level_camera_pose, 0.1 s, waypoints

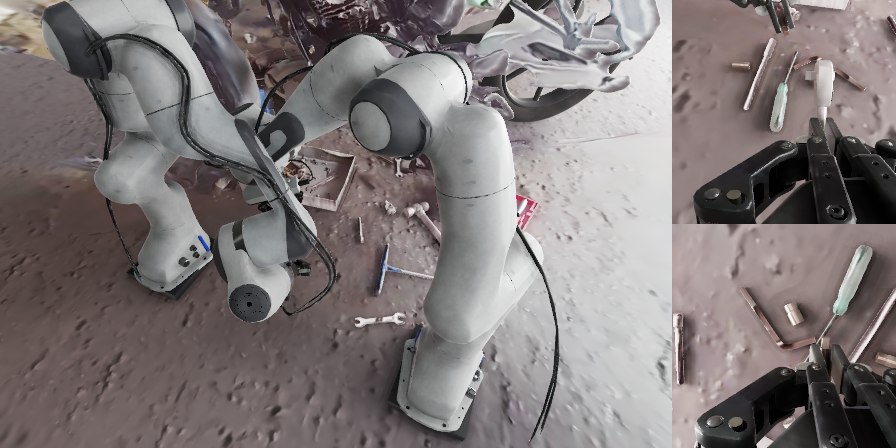R -126 798 729, 27 95 -14, -96 26 -9, 12. L -110 776 573, 8 66 74, 99 0 -11, 7. Camera 898, 1 74 67, 100 -1 0
R469700432527595486404526491012 L472694393508566574599500489007

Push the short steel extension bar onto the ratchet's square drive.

R469695429529591471408535519000 L473694393508567574599500489000
